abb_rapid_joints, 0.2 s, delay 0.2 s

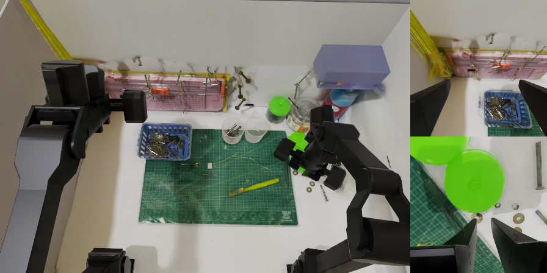R joints -6 99 58 -49 0 25, 282 -261 26, -1 0 -100, -53 -85 1, 17. L joints 0 70 73 -43 -1 -1, 352 233 291, 77 2 -64, 2 -100 0, 86. Camera 24 14 790, 43 1 -90, 3 -100 0
T_ROB_R: MoveAbsJ [-6.4,99.4,57.7,-48.7,0.2,25.5], vmax, fine, tool0;
T_ROB_R: g_MoveTo 16.8;
T_ROB_L: MoveAbsJ [0.1,69.7,72.9,-43.3,-1.0,-0.8], vmax, fine, tool0;
T_ROB_L: g_MoveTo 86.0;

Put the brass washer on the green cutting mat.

T_ROB_R: MoveAbsJ [-5.2,100.1,58.0,-48.5,0.1,47.9], vmax, fine, tool0;
T_ROB_R: g_MoveTo 21.8;
